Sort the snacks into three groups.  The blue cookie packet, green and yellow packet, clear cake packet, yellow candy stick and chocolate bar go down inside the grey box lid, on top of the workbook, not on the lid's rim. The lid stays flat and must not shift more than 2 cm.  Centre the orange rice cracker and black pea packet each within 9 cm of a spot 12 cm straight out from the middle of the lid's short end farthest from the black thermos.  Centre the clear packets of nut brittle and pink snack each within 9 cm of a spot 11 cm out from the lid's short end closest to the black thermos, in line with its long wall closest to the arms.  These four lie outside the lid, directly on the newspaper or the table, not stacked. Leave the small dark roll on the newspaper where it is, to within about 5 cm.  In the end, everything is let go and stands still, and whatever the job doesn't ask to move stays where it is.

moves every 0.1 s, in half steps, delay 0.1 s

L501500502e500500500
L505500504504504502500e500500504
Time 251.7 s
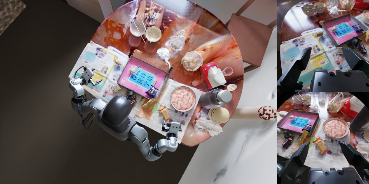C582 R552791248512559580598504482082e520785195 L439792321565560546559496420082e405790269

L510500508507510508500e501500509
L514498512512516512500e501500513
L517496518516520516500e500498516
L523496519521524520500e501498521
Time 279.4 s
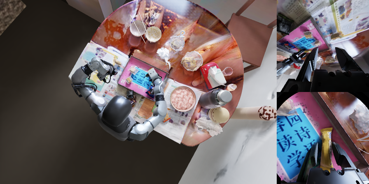C582 R526829328480578559586485549035e534776259 L461798329525594522441497581046e416756306

R502450503
R499444503503500501528
R497444502501500502528
R516438484501500502515
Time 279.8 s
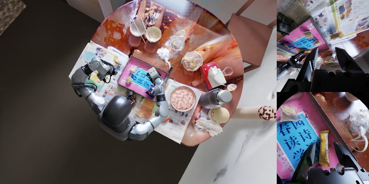C582 R527820328480578560586484549061e537772257 L461798329525594522441497581046e416756306

R535430465
R552424446
R551424437
R553422433
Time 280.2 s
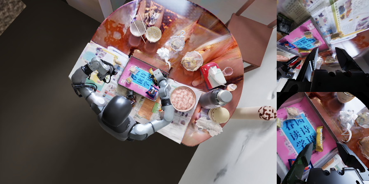C582 R537808319482578560586484548063e544765250 L461798329525594522441497581046e416756306

R557426431
R558426433
R560424434
R560424434
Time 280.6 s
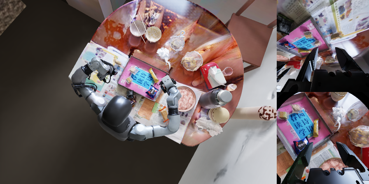C582 R549796306481578559586485548063e548757237 L461798329525594522441497581046e416756306

R564424432
R543450458
R521474485
R504490500
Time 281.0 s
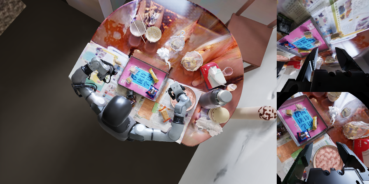C582 R556788297478578559586486550063e549752230 L461798329525594522441497581046e416756306

R507492500
R507492500
R507492500
R507494500
